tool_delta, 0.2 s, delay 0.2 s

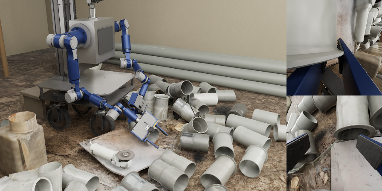R 102 811 1475, 76 63 -14, -58 57 -59, 86. L -82 802 1707, -36 70 -62, -39 -71 -58, 14. Camera 967, 0 34 94, 100 0 0

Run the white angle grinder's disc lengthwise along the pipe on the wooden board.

R498502501500500500501 L500495505499501500486
